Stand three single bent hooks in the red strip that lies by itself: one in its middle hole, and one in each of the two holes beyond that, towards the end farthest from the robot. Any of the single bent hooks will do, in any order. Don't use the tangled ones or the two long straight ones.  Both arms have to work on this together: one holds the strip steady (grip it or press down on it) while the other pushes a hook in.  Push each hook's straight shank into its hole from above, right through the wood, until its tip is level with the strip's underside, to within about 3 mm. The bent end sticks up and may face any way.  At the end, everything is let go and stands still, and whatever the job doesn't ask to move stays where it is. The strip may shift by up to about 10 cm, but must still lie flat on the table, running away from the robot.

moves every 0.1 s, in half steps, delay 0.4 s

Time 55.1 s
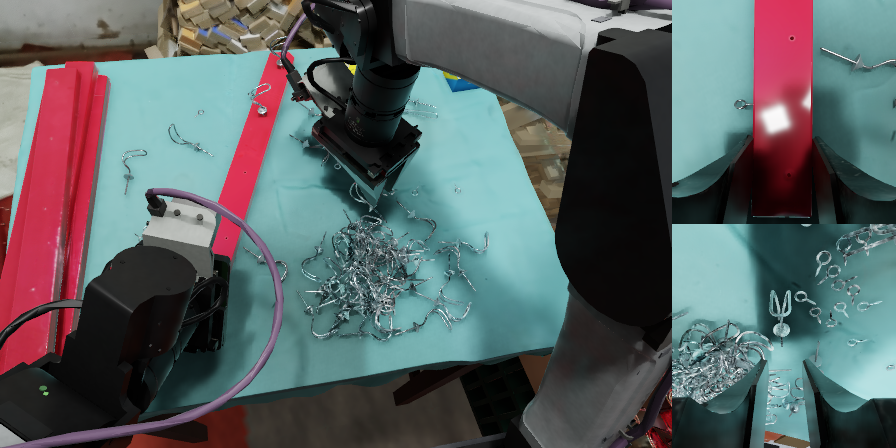C562 R522626328495600503570501572024 L473632298513562577598501482038

R498498502
R498498502
R495504505
R495510507
R493516507
R492522510
R492522510
R492528510
R492534510
R492532510
R493530507
R492524510
R492522510
R494522509
R494522509
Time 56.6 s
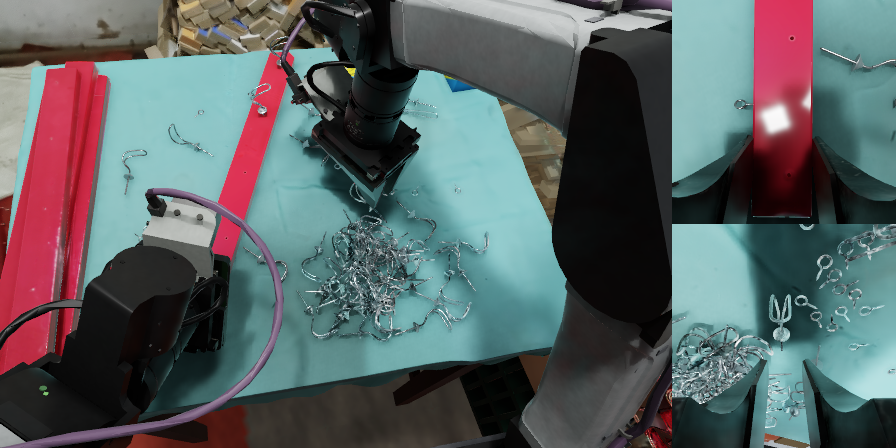C562 R522627328496600502570501572024 L473632298513562577598501482038

R493518505
R494510503
R496504503
hold
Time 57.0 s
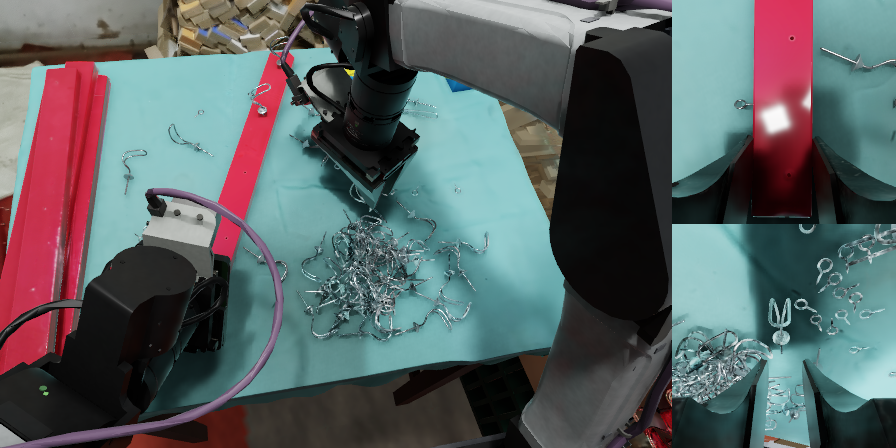C562 R522629328495600503570501572024 L473632298513562577598501482038

hold
hold
hold
R500508498
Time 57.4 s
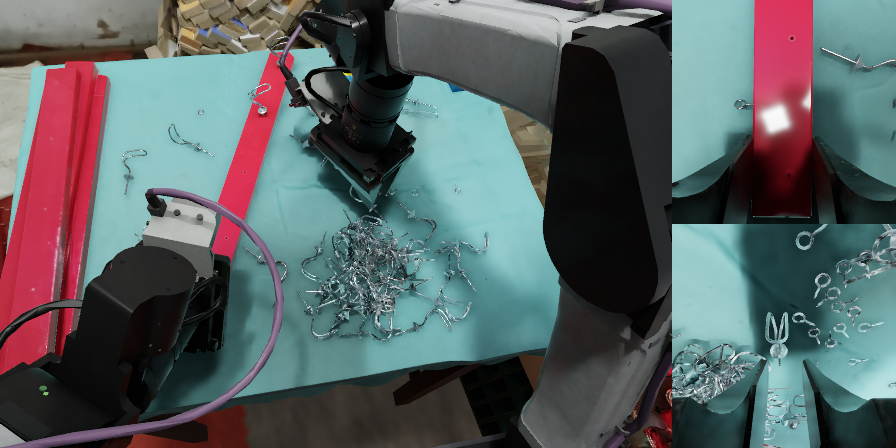C562 R522630329495600504570501572024 L473632298513562577598501482038

R497512496
R495518497
R496512499
R496512501
R496512503
R496514501
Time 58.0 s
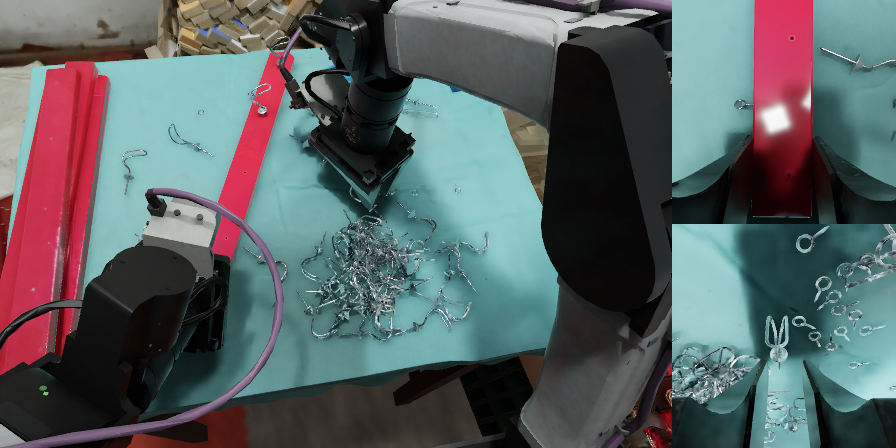C562 R522632329495600503570501572024 L473632298513562577598501482038

R496510501
R496506501
R496500501
hold
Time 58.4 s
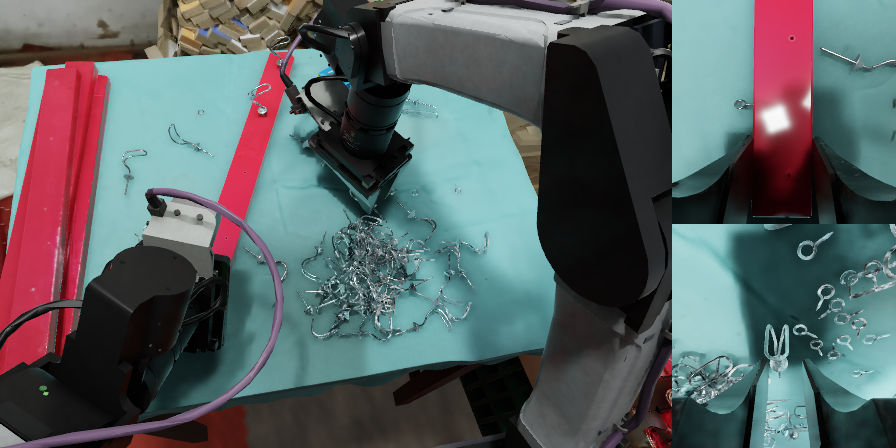C562 R522634329495600503570501572024 L473632298513562577598501482038

hold
hold
hold
hold
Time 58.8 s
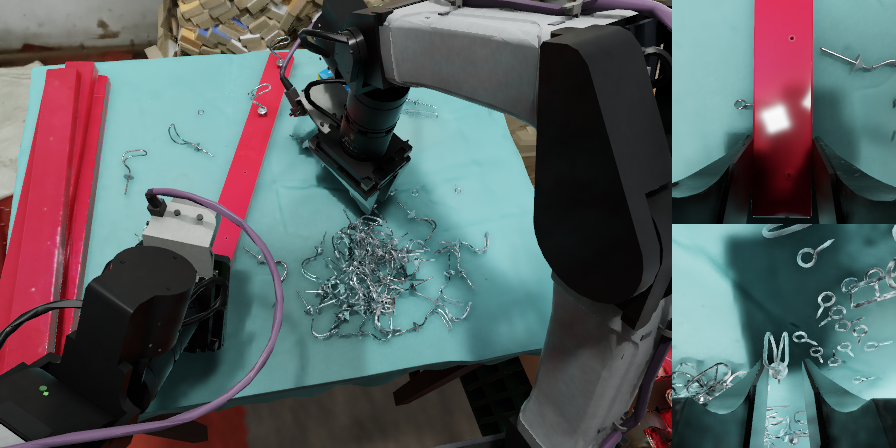C562 R522635329495600503570501572024 L473632298513562577598501482038

R498500498500502500476
R498500498500502500476
R498500498500502500489
R498500498500500500489
R498500500500500500489
R498476500
R500454500502500502490
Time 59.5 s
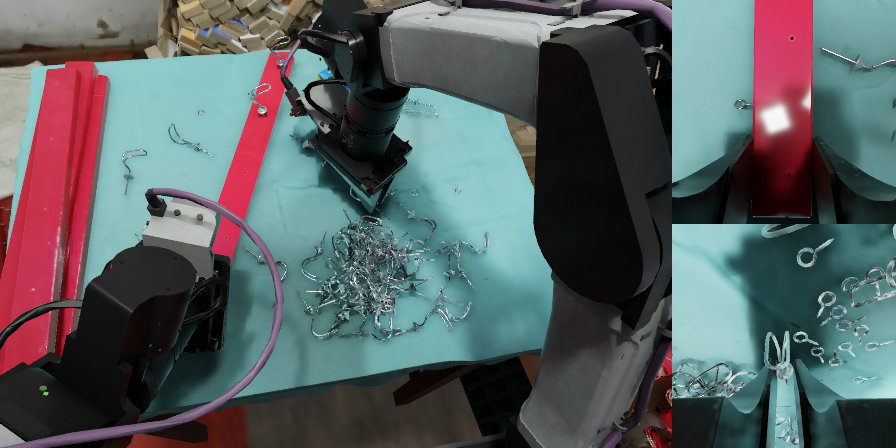C562 R521635329495600503571501571012 L473632298513562577598501482038

R496432503512502512490
R495410505522504522490
R489398506534506532490
R481402509540508540490
R469418520542508543490
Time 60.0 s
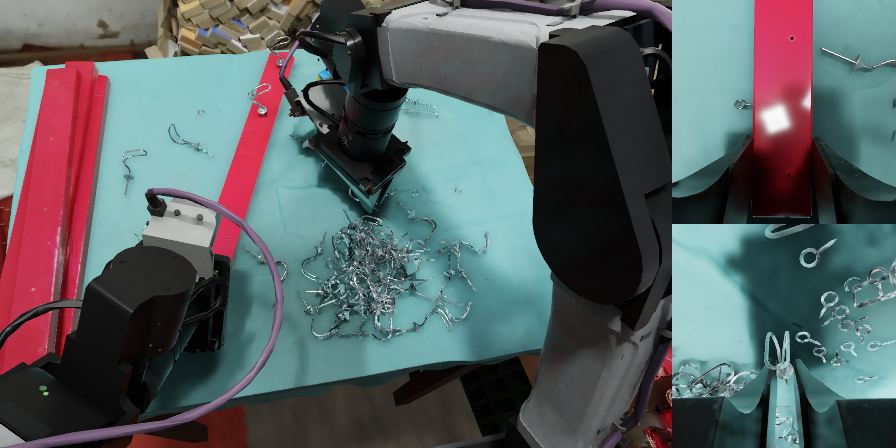C562 R521634329495600503571501571012 L473632298513562577598501482038

R461428530543510545490
R452432535545510547490
R446430540547510548490
R437428544552508550490
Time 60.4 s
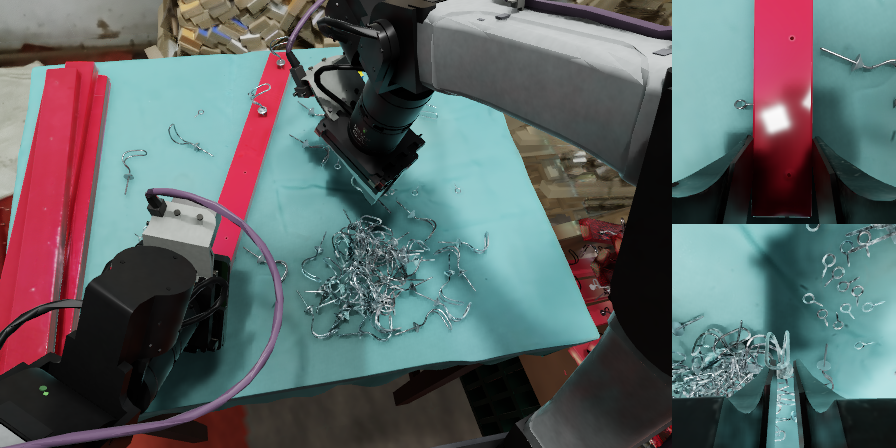C562 R520623326483597518572500570012 L473632298513562577598501482038

R433428547554508549490
R425428548554506549490
R422426549556506551490
R420424553558506552490
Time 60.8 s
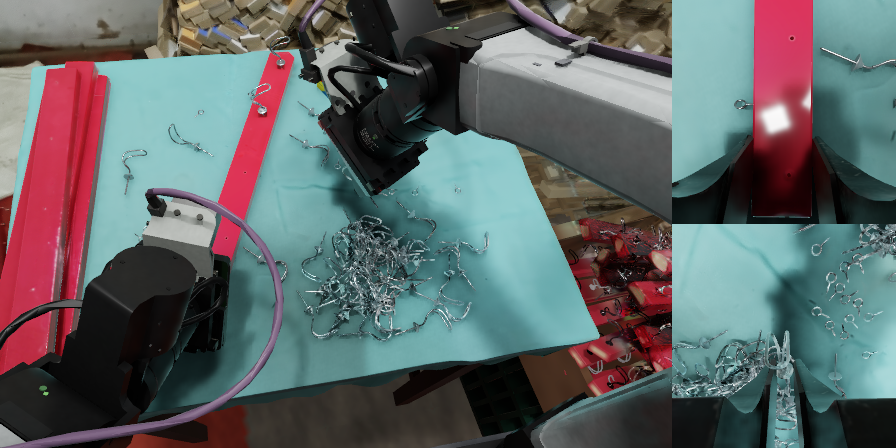C562 R516619327469589534576502565012 L473632298513562577598501482038

R420420553560506552490
R423412557563508554490
R424406561565510553490
R426400562567512555490
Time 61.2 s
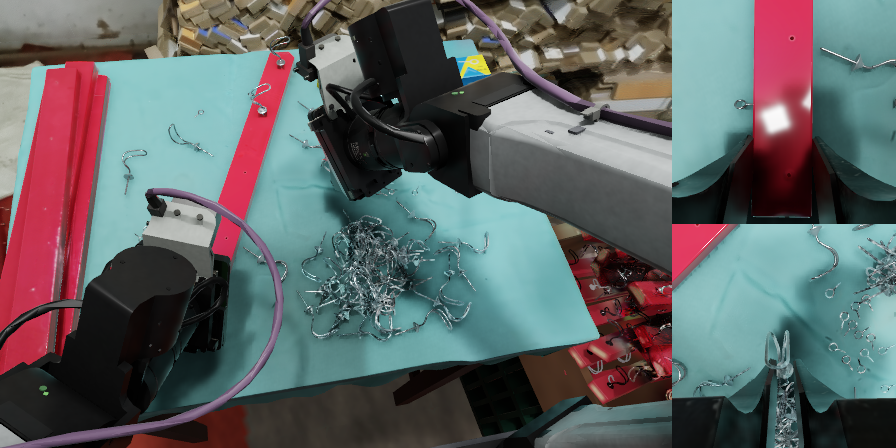C562 R507619329457576549577503563012 L473632298513562577598501482038

R428396562567512555490
R430404560567512553490
R433414557564512551490
R434414553565512553490
